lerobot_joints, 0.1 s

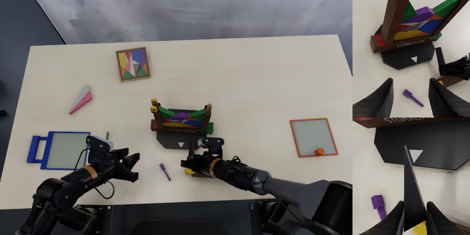R joints 54 86 -25 -14 -3 70, 183 -48 70, 36 48 -80, 6 -87 -49, 20. L joints -19 42 -28 -32 39 15, 172 139 219, 53 -55 -64, -46 -83 33, 34. Camera 7 6 907, 37 0 -93, -3 -100 -1
{"right_j1.pos": 54.3, "right_j2.pos": 86.0, "right_j3.pos": -25.1, "right_j4.pos": -13.9, "right_j5.pos": -3.4, "right_j6.pos": 69.9, "right_grip.pos": 20, "left_j1.pos": -19.3, "left_j2.pos": 41.7, "left_j3.pos": -28.1, "left_j4.pos": -32.2, "left_j5.pos": 38.8, "left_j6.pos": 14.6, "left_grip.pos": 34}

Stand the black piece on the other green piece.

{"right_j1.pos": 56.0, "right_j2.pos": 88.6, "right_j3.pos": -24.9, "right_j4.pos": -16.5, "right_j5.pos": -12.1, "right_j6.pos": 53.1, "right_grip.pos": 0, "left_j1.pos": -19.3, "left_j2.pos": 41.7, "left_j3.pos": -28.1, "left_j4.pos": -32.2, "left_j5.pos": 38.8, "left_j6.pos": 14.6, "left_grip.pos": 35}
